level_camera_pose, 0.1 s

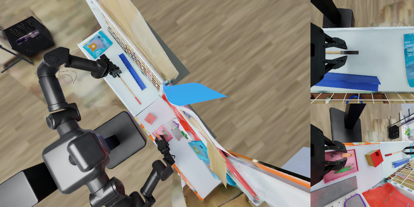R 30 1164 -155, -28 82 50, 87 0 49, 25. L -342 1171 402, -5 100 7, 78 0 62, 28. Camera 1194, 0 99 12, 100 0 0
R507791211472582550587500549025 L414793351495600507578500562028

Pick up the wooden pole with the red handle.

R508792212472582550587500549025 L414794350495600507579500562028
